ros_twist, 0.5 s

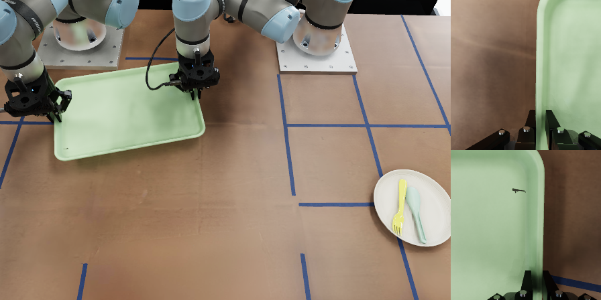R 329 -372 50, 0 0 -100, 21 -98 0, 12. L 249 -13 52, 0 0 -100, 21 -98 0, 12. Camera 857 17 801, -50 6 -87, 2 100 5

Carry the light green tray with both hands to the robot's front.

right_twist: {linear: {x: 0.001, y: 0.002, z: 0.033}, angular: {x: 0.00, y: 0.00, z: 0.00}}
right_gripper: {position: 0.000}
left_twist: {linear: {x: 0.001, y: 0.000, z: 0.033}, angular: {x: 0.00, y: 0.00, z: 0.00}}
left_gripper: {position: 0.000}
